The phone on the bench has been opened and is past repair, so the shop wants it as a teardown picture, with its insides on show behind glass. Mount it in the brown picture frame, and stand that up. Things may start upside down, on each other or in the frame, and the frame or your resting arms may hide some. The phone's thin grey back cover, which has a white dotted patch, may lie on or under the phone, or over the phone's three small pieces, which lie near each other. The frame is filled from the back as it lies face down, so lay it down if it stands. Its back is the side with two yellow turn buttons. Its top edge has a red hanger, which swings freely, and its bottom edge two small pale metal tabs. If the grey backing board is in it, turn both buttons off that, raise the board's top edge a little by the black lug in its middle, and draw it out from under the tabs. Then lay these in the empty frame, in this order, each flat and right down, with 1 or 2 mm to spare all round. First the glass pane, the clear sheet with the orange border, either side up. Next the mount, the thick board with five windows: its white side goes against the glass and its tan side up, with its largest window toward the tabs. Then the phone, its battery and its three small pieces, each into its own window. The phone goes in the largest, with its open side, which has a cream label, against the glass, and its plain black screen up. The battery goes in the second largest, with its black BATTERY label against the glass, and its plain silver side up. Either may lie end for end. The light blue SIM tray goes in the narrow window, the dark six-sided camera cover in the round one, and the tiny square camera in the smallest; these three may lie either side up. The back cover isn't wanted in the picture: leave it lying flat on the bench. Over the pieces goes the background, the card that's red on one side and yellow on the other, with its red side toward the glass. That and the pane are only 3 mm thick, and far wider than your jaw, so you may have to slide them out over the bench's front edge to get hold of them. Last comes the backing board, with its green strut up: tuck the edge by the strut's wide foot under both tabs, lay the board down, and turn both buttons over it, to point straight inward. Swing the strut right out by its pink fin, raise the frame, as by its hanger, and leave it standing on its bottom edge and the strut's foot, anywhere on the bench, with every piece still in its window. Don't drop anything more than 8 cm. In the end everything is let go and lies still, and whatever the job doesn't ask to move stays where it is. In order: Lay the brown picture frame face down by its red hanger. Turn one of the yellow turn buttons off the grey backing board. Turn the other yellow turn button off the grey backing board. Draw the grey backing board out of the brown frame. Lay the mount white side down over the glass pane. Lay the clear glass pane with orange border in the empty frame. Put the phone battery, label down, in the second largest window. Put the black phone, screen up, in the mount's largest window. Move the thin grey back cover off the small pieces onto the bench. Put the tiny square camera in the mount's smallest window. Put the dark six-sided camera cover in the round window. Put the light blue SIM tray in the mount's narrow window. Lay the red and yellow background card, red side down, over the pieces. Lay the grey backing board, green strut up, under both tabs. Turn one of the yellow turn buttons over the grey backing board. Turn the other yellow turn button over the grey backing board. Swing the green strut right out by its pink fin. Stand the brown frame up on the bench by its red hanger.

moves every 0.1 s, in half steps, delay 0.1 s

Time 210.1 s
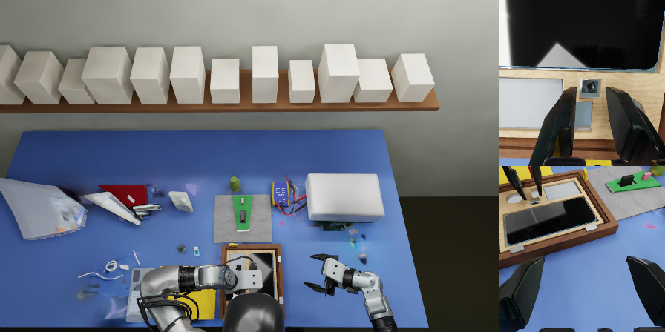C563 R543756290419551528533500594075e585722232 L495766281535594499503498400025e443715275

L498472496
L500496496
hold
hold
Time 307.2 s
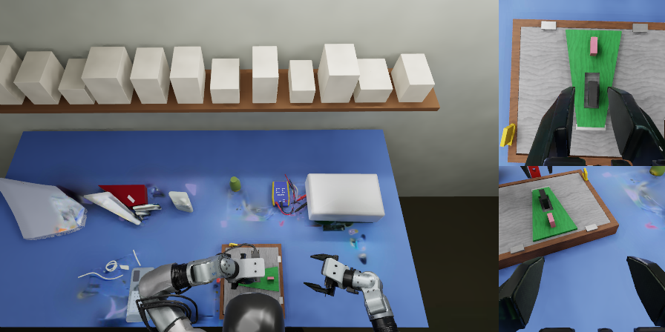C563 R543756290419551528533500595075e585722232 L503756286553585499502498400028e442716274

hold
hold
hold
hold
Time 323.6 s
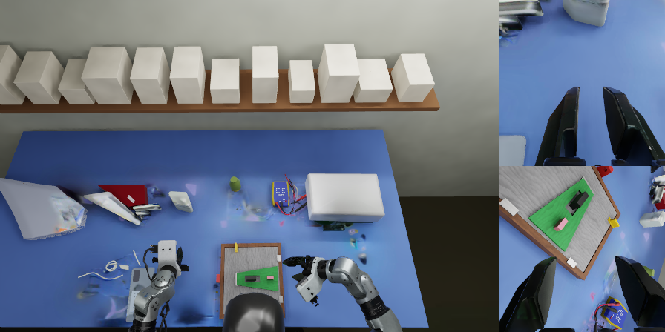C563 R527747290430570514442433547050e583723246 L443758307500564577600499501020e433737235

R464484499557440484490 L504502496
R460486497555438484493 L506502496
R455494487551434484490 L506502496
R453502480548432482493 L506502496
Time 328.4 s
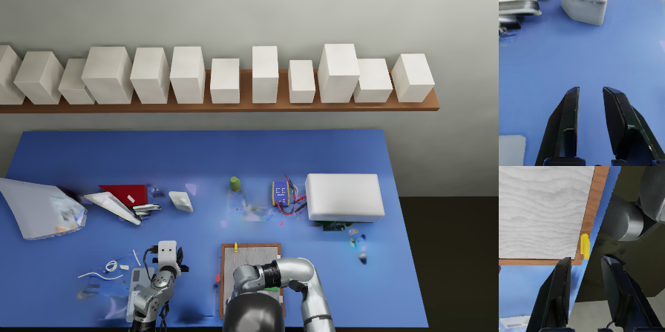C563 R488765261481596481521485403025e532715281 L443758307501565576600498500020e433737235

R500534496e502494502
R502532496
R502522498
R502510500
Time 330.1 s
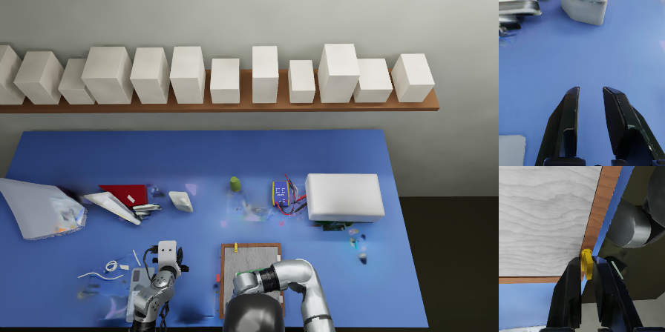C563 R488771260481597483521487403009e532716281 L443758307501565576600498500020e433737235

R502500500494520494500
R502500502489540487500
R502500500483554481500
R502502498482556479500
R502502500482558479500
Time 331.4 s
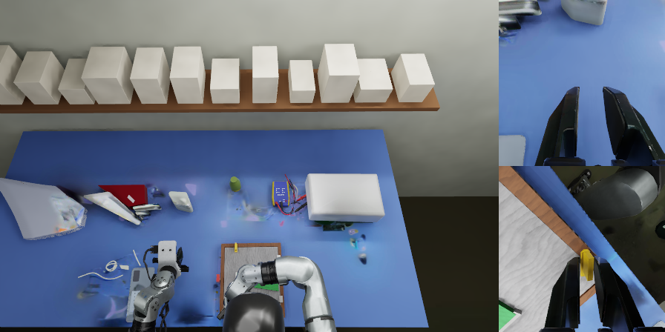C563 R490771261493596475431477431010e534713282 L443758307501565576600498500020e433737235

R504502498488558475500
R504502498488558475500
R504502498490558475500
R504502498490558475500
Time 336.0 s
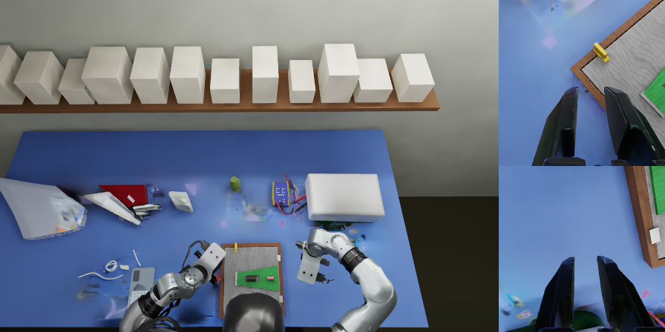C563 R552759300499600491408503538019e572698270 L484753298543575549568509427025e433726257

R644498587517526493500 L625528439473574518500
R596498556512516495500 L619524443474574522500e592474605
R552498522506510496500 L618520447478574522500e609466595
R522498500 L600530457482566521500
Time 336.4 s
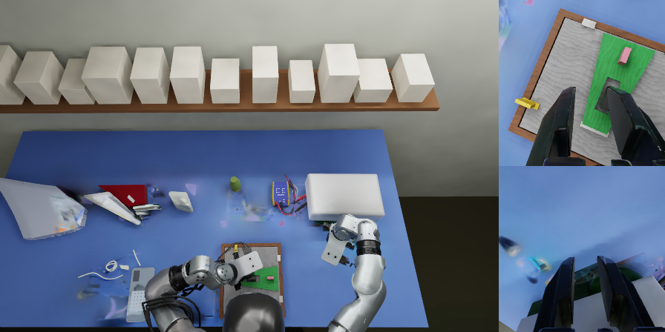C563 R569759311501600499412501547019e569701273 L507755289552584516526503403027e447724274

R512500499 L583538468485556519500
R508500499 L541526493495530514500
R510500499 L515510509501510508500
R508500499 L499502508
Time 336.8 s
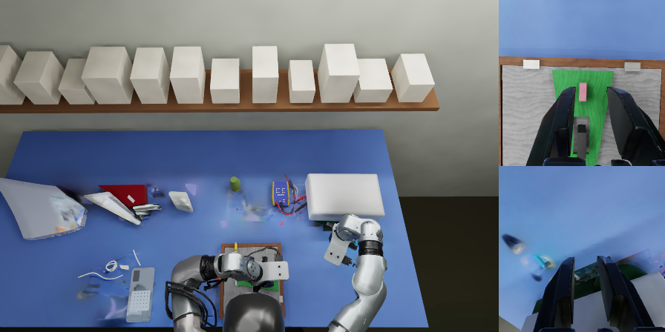C563 R569759311501600500412501548019e569701273 L517760285547588498503496400027e460722282

R508500499 L504496506e500486504
R508500499 L504494504e500486504
R508500499 L506494504
R508500499 L506494502
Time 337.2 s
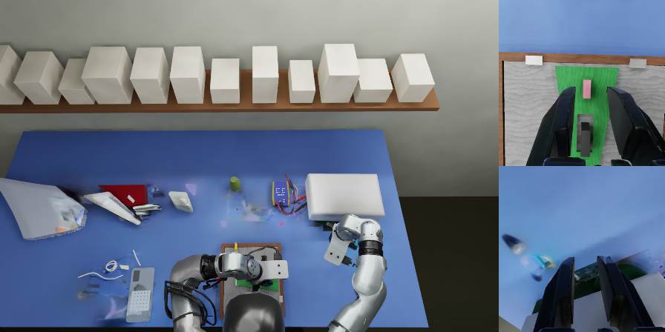C563 R569759311501600500412501548019e569701273 L517760285547588498503496400027e459721282

R508500499 L506494504
R508500499 L506492504
R508500499 L506492504
R508500499 L506492504
R508500499 L506492504
R508500499 L506492504
R508500501 L506492504
R508500501 L506492504
R508500501 L506492504
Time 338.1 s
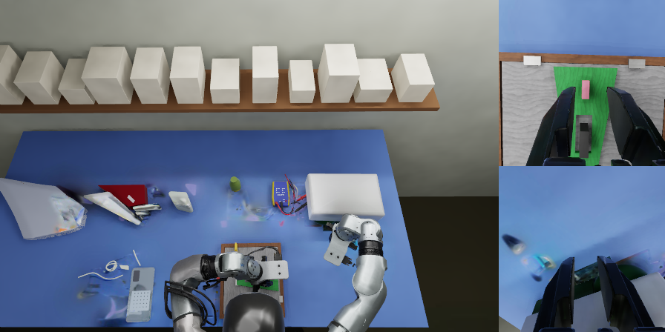C563 R570759311501600500412501548019e569701273 L517760285547588497503496400027e459721282

L506492504
L506492504
L506492504
L506492504
L507512509
L509532511
L509540513
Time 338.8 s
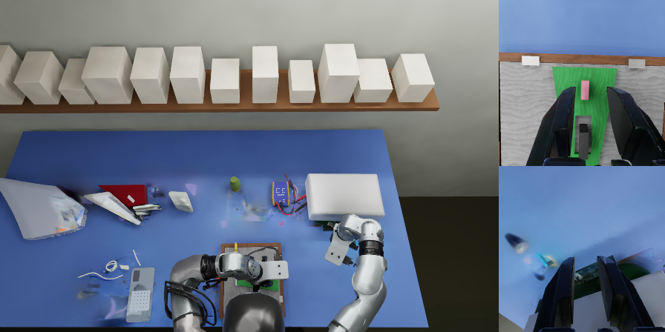C563 R570759311502600499412502548019e569701273 L517763285547588497503495400027e459722281

L507536511
L505518508e496494502
L505504508e498488504
L504496506504500498495
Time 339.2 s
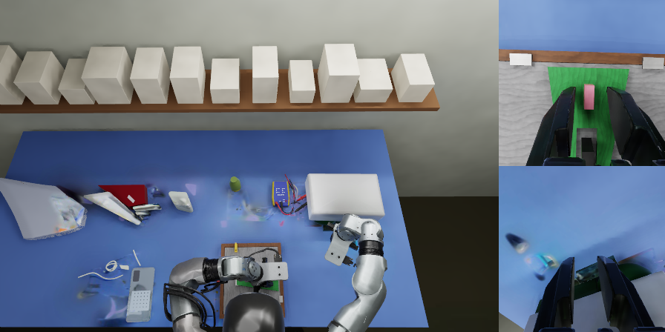C563 R570759311502600499412502548019e569701273 L517768286546589498503496400027e458724281

L508494503502500498495
L506492504502500498490
L506494502502502498490
L506494502502500498491
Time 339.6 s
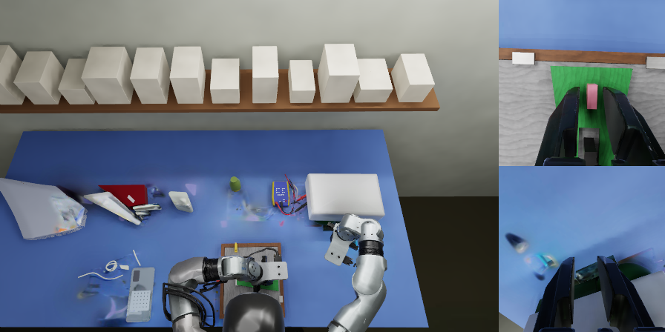C563 R570759311502600499412502548019e569701273 L517768286547588498503496400015e458723281

L506494504502500498493
L506492502502500498494
L506492502502502498495
L506492502502502498495
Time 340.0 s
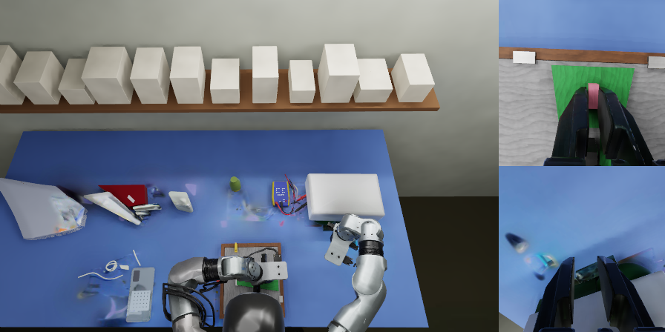C563 R570759311502600499412502548019e569701273 L517768286547588499504497400008e458723281

L506492502502502498495
L506492502502502498495
L506492502500502498505
L506492500
L506492502
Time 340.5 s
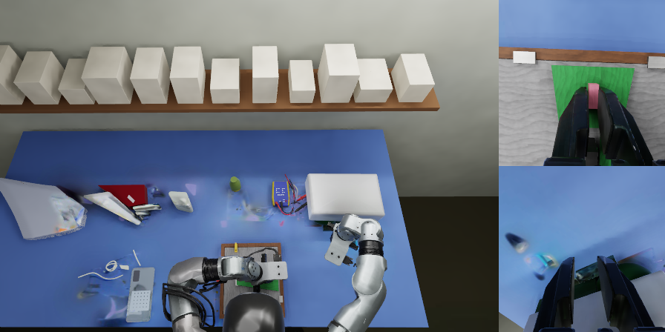C563 R570759311502600499412502548019e569701273 L517768286547588499504496400008e458723281

L506492502
L506492502
L506492502
L506492502
L506492502
L506492502
L506492502
L506494502
L506494502
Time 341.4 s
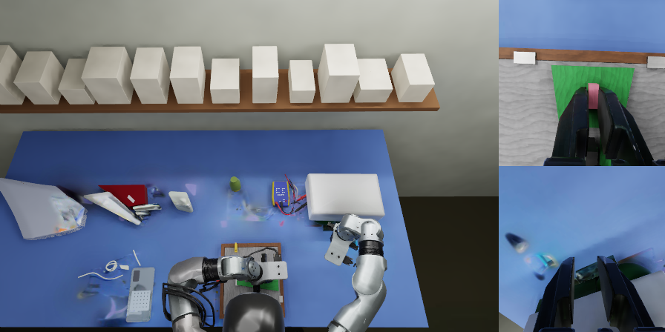C563 R570759311502600499412502548019e569701273 L517768286547588498503496400008e458723281

L506496502
L506496502
L506496502
L504496502
L504496502
L504496502
L504496502
L504496502
L504496502
L504496500
L504498500
L504498500
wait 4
L500484502501500484500
L496470502502500470500
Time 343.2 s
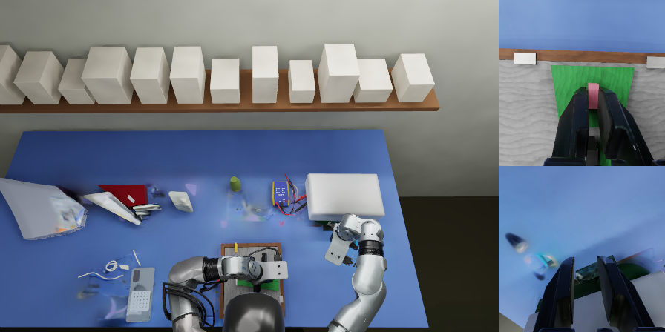C563 R570759311502600499412502548019e569701273 L517767286548588498503496400008e455723280

L494460500503500458500
L492460497503500456500
L490460495501502456500
L490460495501502456500
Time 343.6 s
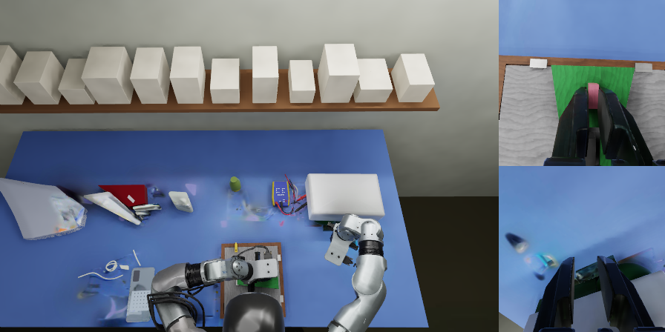C563 R570759311502600499412502548019e569701273 L516761287569572500504497400008e445723274

L486460495501504456500
L484462495501504456500
L482462497503504456500
L480464496503502456500
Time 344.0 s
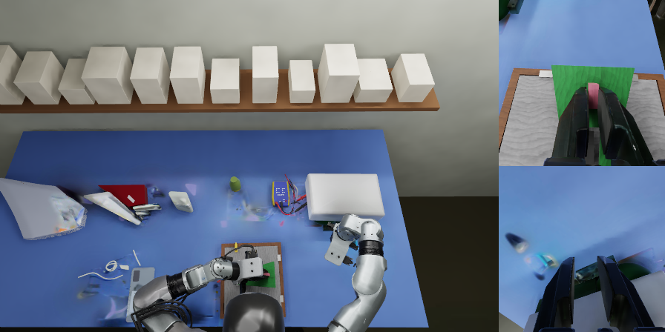C563 R570759311502600499412502548019e569701273 L513755287585552500503496400008e436724264

L480468498503502458500
L482472499501502460500
L488482499502502476500
L490486497501500488500
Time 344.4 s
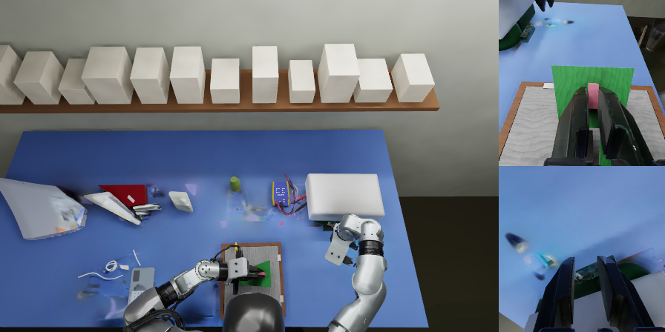C563 R570759311502600499412502548019e569701273 L510751286595533500501496400008e432726257

L494490500e497504490
L498492498e499506492
L502490494500502496523
L503492492500504496523
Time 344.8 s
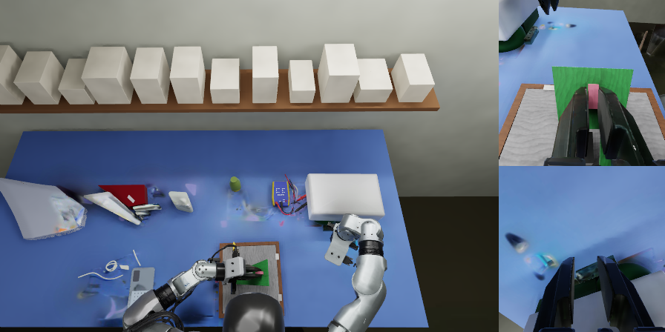C563 R570759311502600499412502548019e569701273 L509749287595530502502498400015e431726256

L499506492496502502515
L497512492494500504500
L494512494494500504500
L494512494494500504500
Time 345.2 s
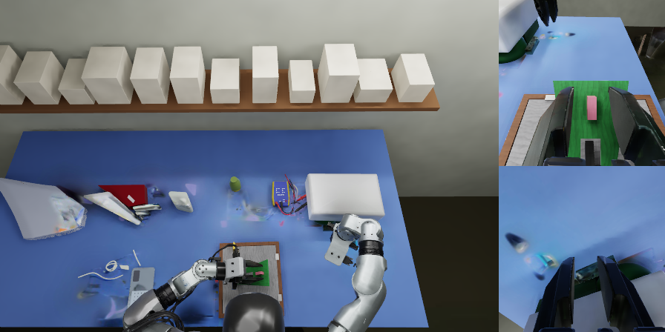C563 R570759311502600499412502548019e569701273 L510749287596529501501499400030e431726256

L494512494494500504500
L494512494496500504500
L494512494494498504500
L484500495496498504500
L474488494
L468478494
L471472492
L481484492
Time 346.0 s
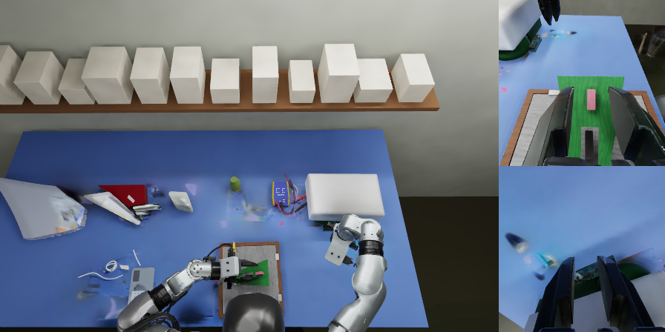C563 R570759311502600499412502548019e569701273 L505745287595531502502499400030e429722254

L492494493
L498504494
L496506496
L496508496
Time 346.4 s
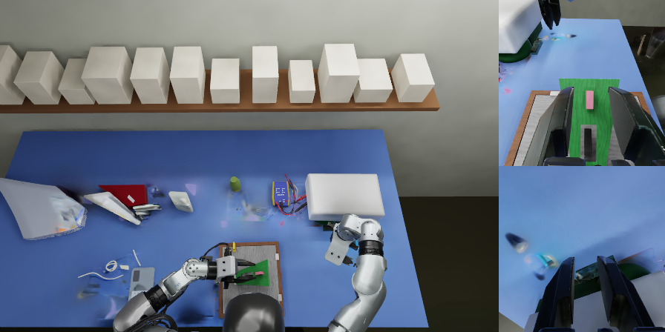C563 R570759311502600499412502548019e569701273 L504743287595530501502499400030e428720253

L496508496
L496508496
L496508496
L496508496
L496508496
L496508496
L498506498
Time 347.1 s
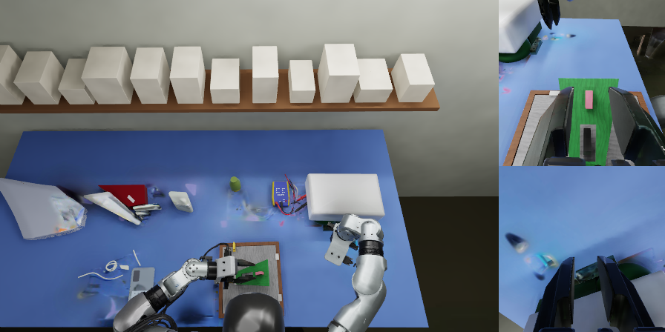C563 R570759311502600499412502548019e569701273 L504743287595530501502498400030e428720253

L498506498
L498504498
hold
hold
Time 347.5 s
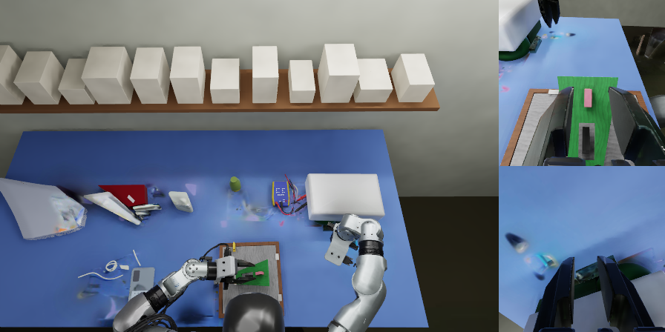C563 R570759311502600499412502548019e569701273 L504744286595531501502497400030e428718252

hold
L454508498497500508507
L410512499499500516507
L379510503500498520510
L379504505503500518507
L403516507505500514507
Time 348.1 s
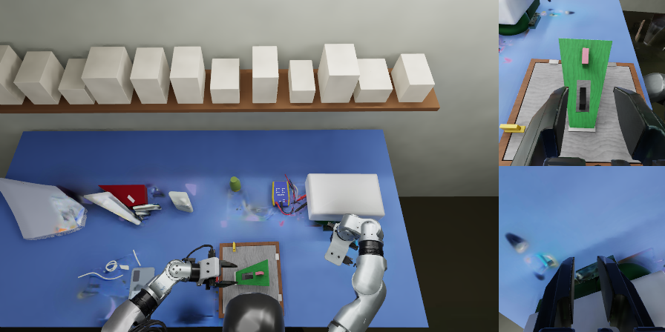C563 R570759311502600499412502548019e569701273 L486747285591542500503494400042e425711247

L425532508505500510500
L461560505504500506500
L482582503
L496562500
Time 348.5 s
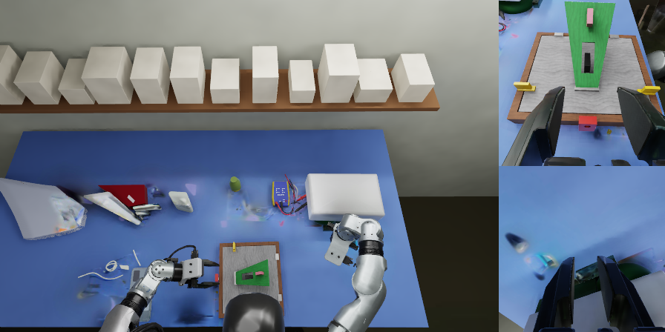C563 R570759311502600499412502548019e569701273 L478755286590544500502496400046e425710245

L494534500
L492512499
L496506500
L496506502
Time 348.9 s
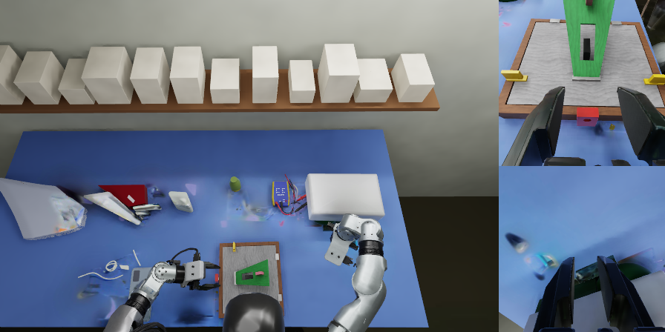C563 R570759311502600499412502548019e569701273 L478758286589546500502496400046e425715245

L496506500e500508496
L496506500
L496504502
hold
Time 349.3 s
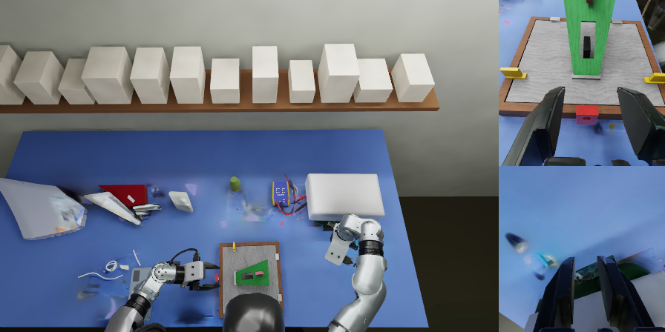C563 R570759311502600499412502548019e569701273 L477759286589546501503496400046e425715245

hold
hold
hold
hold
hold
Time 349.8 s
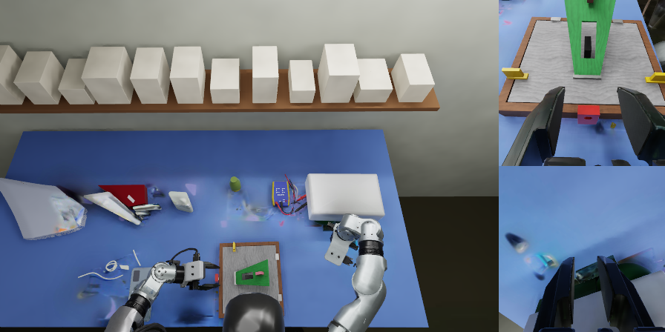C563 R570759311502600499412502548019e569701273 L477759286589546501503497400046e425716245

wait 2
L500520502
L498540504
L498548502
L496544500
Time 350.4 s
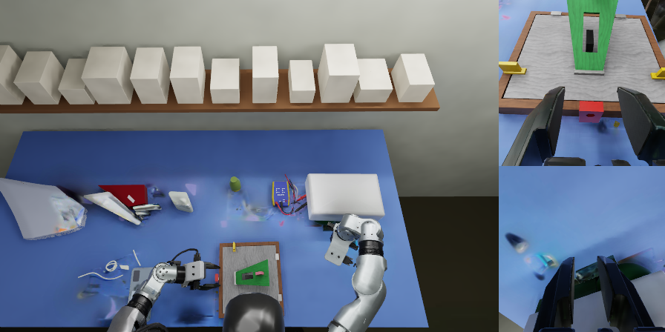C563 R570759311502600499412502548019e569701273 L477764286589546501503496400046e426719245

L498526500
L498512500
L498502500502500500460
L502500498500500500460
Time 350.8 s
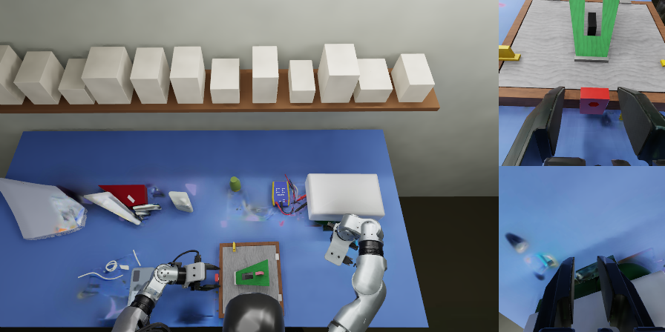C563 R570759311502600499412502548019e569701273 L477767286588547501503496400033e427723245

L502500498500500500468
L502500498500500500479
L502500498500502500479
L502500498500500500479
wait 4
L496468502500502496490
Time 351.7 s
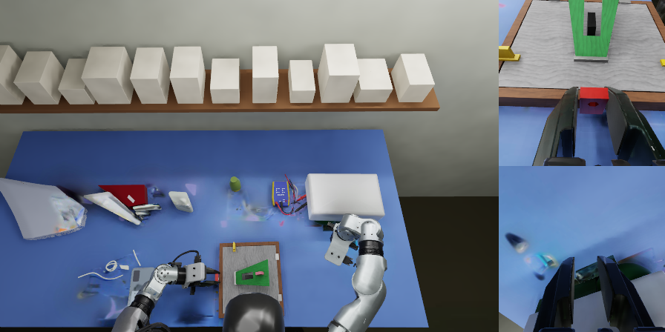C563 R570759311502600499412502548019e569701273 L477767286588547501503497400022e426721245

L492436505499502492490
L483406513499500488490
L481396519501500484490
L482394523501498484490
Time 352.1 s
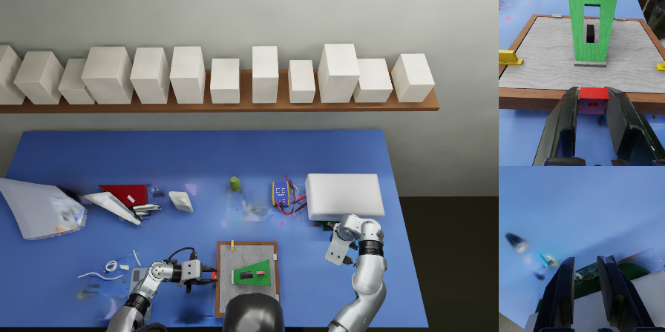C563 R570759311502600499412502548019e569701273 L474756287590544500502495400022e425715245

L486392525503498484490
L494390530503498484490
L500390532503498482490
L511392535504498480490
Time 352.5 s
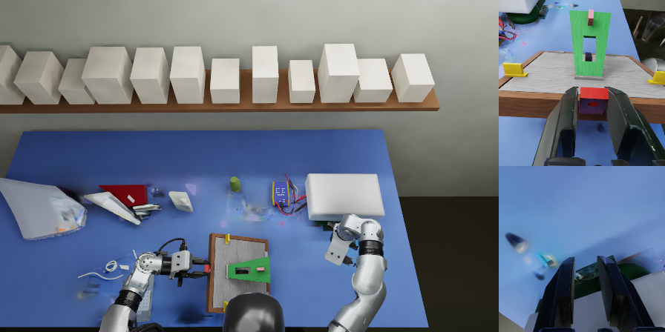C563 R570759311502600499412502548019e569701273 L472740290593537499501494400022e425708246

L519394536506496480490
L540412533506496480490
L556428528504498480490
L577452520503498482490
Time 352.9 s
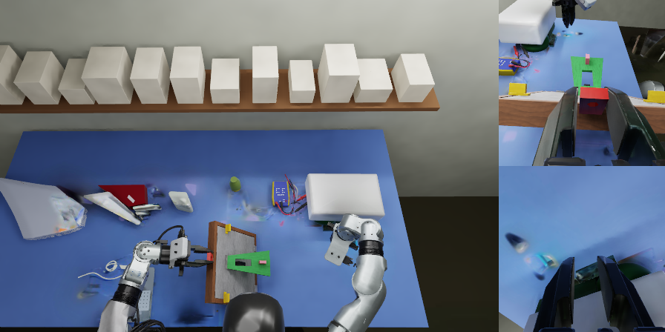C563 R570759311502600499412502548019e569701273 L478727295596528500501495400022e426708249

L587468513503498486490
L592484509503496492490
L590496509
L577506510e521540544
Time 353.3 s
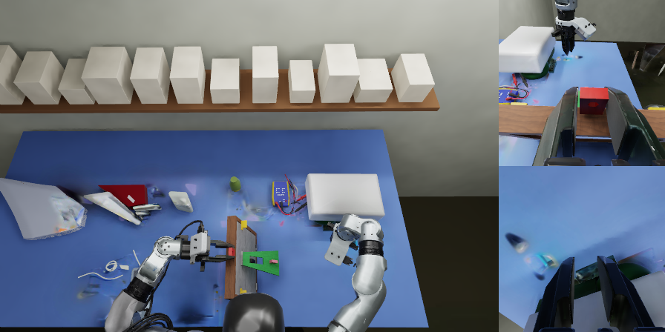C563 R570759311502600499412502548019e569701273 L495721296598520499500497400022e428713255

L569514509498494504490e525538542
L559518511498494506490
L555520512497494508490
L551524514497494508490
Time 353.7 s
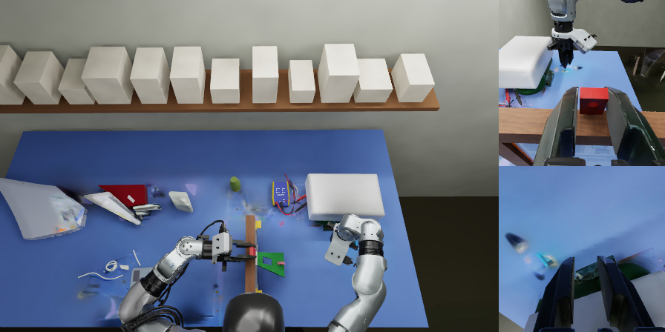C563 R570759311502600499412502548019e569701273 L508721296598519499499498400022e432719262

L547526512498496506490
L529526510497494508490
L513524511497494508490
L499522510497494510490
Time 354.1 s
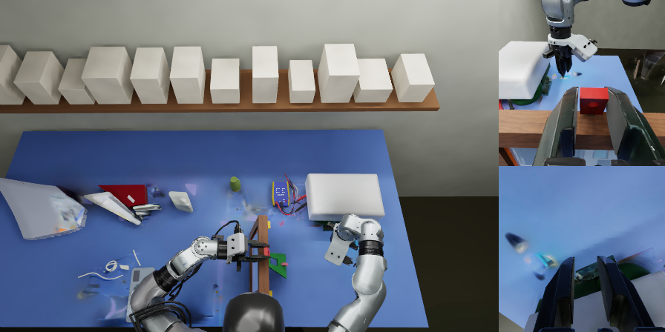C563 R570759311502600499412502548019e569701273 L515722296599517499499498400022e436721266

L497522512497494510490
L495520512497494510490
L495520512497494510490
L493520512497494510490
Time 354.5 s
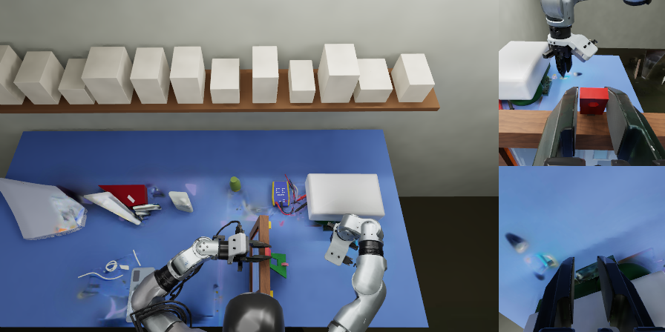C563 R570759311502600499412502548019e569701273 L515722296598517499499498400022e437722267

L493520512497494510490
L493520512497494508490
L493520512497494508490
L493520512497494508490
L493520512497494510490
L493520512497494510490
L493520512497494510490
L493520512497494508490
L507520509497496508490
L522518506497496508490
L532518504497496510490
L530514502497498510490
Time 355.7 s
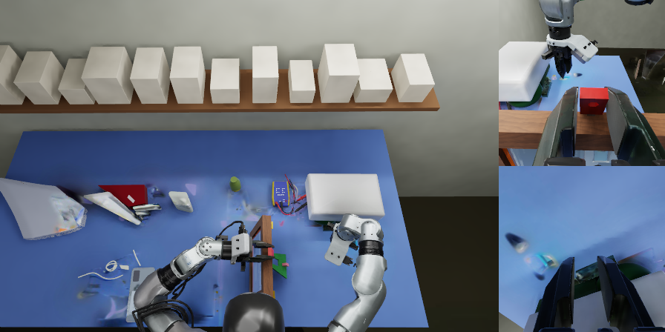C563 R570759311502600499412502548019e569701273 L519723296598518499499498400022e438722269

L528514504497496508490
L528514504498498506490
L526516504
L524516504
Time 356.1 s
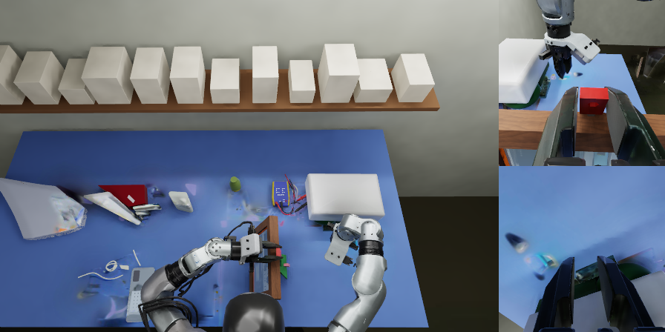C563 R570759311502600499412502548019e569701273 L524724296598521500500498400022e442723272

L524516504
L524516504
L514512503
L506508502
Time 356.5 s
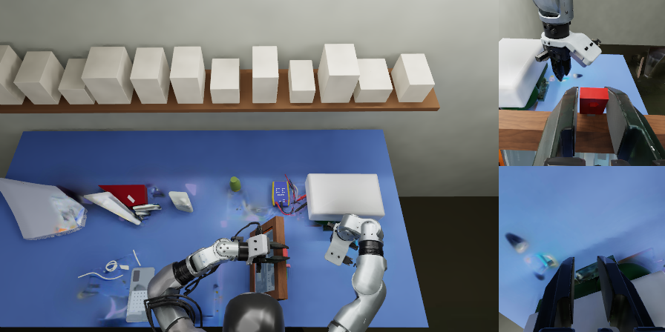C563 R570759311502600499412502548019e569701273 L528726296598521500500498400022e445724273

L500506502
L500506504
L500506504
L500506502
L500506502
L498506502
L498506504
L498506504
L498506504
L498506502
L500506502
L500506502
L500504502
L500504502
L502506502
L504506502
L506508502
L508508503
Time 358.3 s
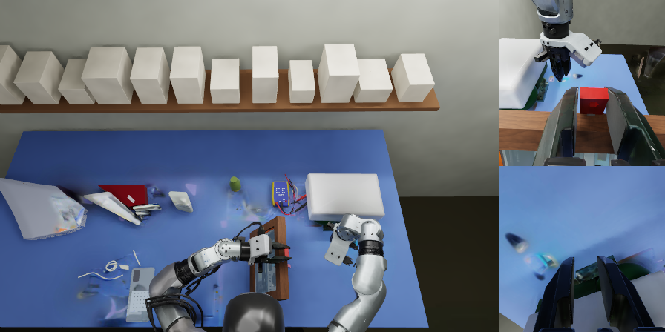C563 R570759311502600499412502548019e569701273 L529726296598521499500498400022e446725274

L508508503
L508508503
L508508503
L508508503
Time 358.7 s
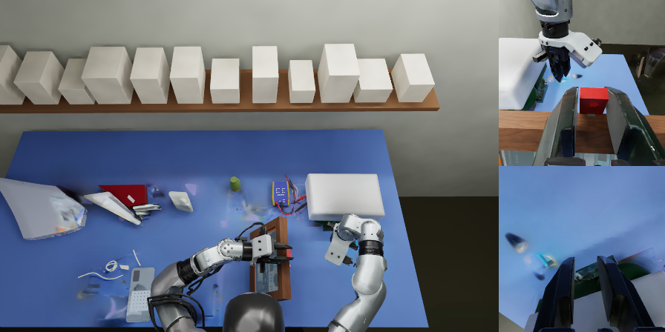C563 R570759311502600499412502548019e569701273 L530727296598521499500498400022e447725275

L508508503
L508506503
L506506502
L502504502
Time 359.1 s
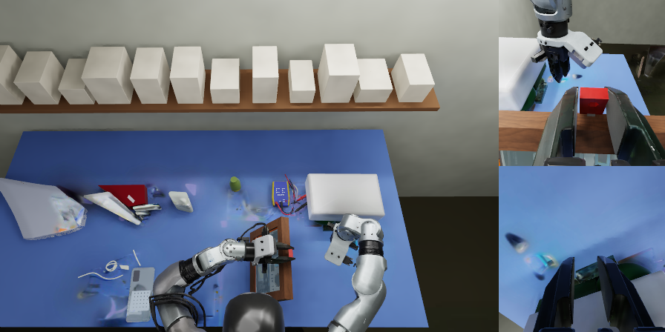C563 R570759311502600499412502548019e569701273 L531727296598522499500497400022e448726275

hold
hold
L500504502500498502525
L500504502500498502525
L502500502500500500521
